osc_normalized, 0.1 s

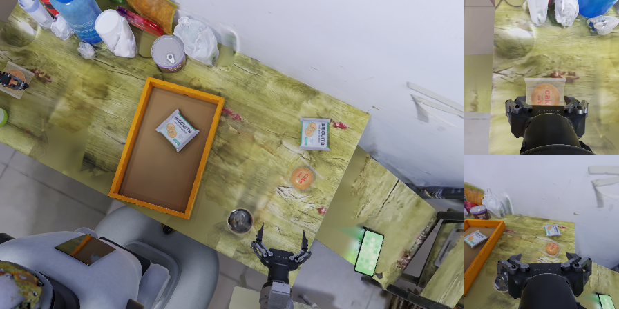R 305 -346 193, 79 21 -57, 27 -96 2, 102. L 348 575 24, 17 0 -98, 0 -100 0, 89. Camera 258 -224 1383, 13 7 -99, 44 -90 0

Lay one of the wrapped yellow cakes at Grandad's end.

[0.000, 0.000, 0.000, 0.000, 0.000, 0.000, -1.00, -0.005, 0.000, -0.007, 0.000, 0.000, 0.000, -1.00]
